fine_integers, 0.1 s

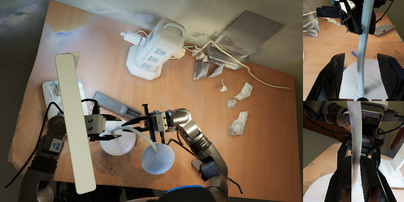R 241 8 176, -15 98 -14, 97 17 15, 9. L 245 22 141, -5 -99 -11, -100 6 -5, 41. Camera 156 211 867, 21 -38 -90, -8 -93 37
24109,850,17581,-10997,-14950,-11440,910,24476,2227,14064,12186,-13540,11536,4136

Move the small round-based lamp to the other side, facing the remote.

24107,850,17951,-10842,-14920,-11554,0,24589,2409,13757,12383,-13469,11457,4238
